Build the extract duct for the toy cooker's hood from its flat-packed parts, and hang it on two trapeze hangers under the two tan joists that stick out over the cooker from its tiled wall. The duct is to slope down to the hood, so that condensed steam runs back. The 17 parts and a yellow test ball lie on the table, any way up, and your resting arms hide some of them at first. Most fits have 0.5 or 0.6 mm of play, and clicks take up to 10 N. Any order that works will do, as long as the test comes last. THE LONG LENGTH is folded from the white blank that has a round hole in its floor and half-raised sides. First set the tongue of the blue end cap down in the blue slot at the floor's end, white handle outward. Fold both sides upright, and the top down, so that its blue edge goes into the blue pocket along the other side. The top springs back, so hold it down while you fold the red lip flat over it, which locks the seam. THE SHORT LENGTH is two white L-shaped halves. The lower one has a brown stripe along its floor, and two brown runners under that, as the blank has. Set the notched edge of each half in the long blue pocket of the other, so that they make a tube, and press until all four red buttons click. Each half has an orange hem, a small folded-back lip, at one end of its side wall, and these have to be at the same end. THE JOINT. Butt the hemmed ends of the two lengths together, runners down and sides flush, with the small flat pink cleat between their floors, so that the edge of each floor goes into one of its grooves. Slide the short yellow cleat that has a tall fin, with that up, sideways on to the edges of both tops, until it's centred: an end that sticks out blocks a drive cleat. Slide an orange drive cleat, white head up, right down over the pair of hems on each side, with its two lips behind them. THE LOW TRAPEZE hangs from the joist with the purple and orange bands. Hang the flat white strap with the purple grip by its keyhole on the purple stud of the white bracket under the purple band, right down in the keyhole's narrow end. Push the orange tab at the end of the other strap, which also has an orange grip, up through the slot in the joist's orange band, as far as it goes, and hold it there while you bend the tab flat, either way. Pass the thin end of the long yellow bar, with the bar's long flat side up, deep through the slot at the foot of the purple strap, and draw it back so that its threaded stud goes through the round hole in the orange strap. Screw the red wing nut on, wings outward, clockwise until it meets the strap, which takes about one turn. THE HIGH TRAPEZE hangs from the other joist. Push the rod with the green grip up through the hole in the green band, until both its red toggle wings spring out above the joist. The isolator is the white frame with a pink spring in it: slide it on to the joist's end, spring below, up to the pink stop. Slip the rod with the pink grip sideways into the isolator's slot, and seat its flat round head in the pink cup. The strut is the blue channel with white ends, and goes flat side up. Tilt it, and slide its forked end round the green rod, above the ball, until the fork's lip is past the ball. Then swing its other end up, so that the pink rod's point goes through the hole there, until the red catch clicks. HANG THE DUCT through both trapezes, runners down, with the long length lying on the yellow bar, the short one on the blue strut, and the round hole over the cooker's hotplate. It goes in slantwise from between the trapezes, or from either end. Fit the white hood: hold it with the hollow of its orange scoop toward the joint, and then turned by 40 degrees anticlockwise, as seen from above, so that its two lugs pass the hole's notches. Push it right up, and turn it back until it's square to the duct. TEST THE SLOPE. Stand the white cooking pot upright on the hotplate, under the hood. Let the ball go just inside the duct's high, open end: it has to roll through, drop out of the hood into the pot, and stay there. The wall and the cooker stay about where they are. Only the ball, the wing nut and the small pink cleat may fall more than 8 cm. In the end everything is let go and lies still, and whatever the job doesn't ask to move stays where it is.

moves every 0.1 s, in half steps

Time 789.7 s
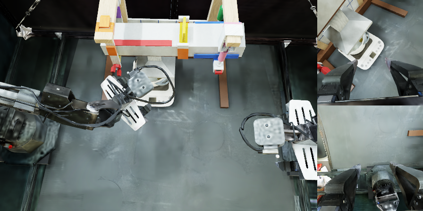C569 R565639275483599500503501600060 L487663321545571553560520422059

L463476461490520516500
L462478462489516515500
L461476455488518513500
L454474447486520517500
L461478455488518513500
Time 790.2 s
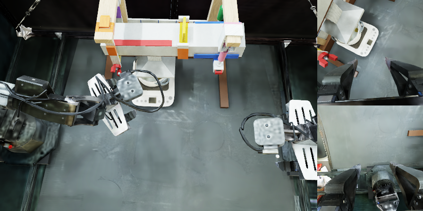C569 R565639275483599500503501600060 L478657313543581541546520413059

L459480453488518516500
L454478447486522520500
L462480453488518516500
L461478452488518516500
L453476449487522519500
